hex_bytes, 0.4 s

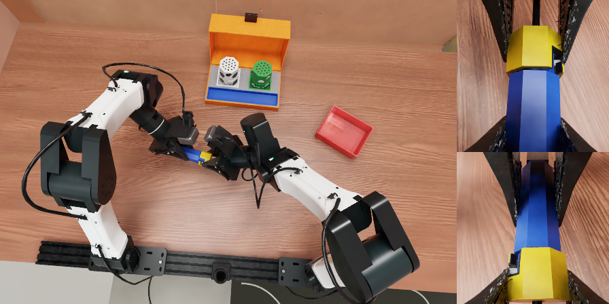R -47 718 219, -82 55 11, 31 27 91, 37. L -106 720 237, 60 70 -40, -30 -26 -92, 32. Camera 814, 1 95 32, 100 -1 0

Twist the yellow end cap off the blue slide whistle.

8347E77DC5E6812510A607FB8008047FC8077FCFFF
